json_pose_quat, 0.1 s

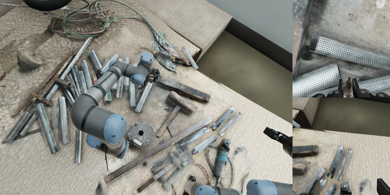R 373 -421 545, 52 1 -86, -1 -100 -1, 87. L 485 280 121, -14 4 -99, -93 -35 11, 18. Camera 52 37 1258, 29 14 -95, 45 -90 0
{"right": {"position": [0.373, -0.421, 0.545], "rotation": [0.004, -0.964, 0.005, -0.267], "gripper": 0.087}, "left": {"position": [0.485, 0.280, 0.121], "rotation": [0.022, 0.819, -0.569, -0.069], "gripper": 0.018}}

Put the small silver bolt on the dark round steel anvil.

{"left": {"position": [0.388, 0.225, 0.124], "rotation": [0.021, 0.815, -0.576, -0.068], "gripper": 0.000}}
